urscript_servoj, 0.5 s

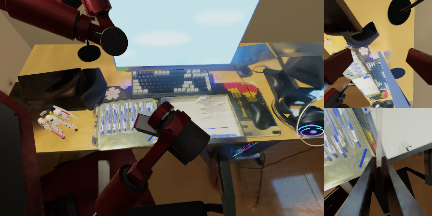R joints 129 -122 -101 -83 -14 115 -25, 393 12 72, 16 17 -97, 71 -70 0, 8. L joints -151 -114 65 -130 101 146 -43, 295 460 262, 1 1 -100, 66 75 1, 92. Camera 274 -154 614, 27 43 -86, 88 -47 4
servoj([2.2554, -2.1233, -1.7567, -1.4491, -0.2378, 2.0152, -0.4383]) # right
rq_move(232) # right
servoj([-2.6350, -1.9852, 1.1371, -2.2740, 1.7642, 2.5428, -0.7437]) # left
rq_move(0) # left

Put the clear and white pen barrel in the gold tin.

servoj([2.2330, -2.1195, -1.7694, -1.4826, -0.2154, 2.0328, -0.4881]) # right
rq_move(255) # right
rq_move(3) # left
